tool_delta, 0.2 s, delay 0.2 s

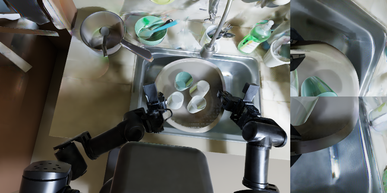R 399 897 265, -15 69 71, 97 25 -4, 21. L 75 869 243, 11 75 66, 96 -25 12, 17. Camera 985, 2 96 27, 100 -2 0

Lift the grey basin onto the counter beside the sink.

R506497499501502500479 L505500499500501499483
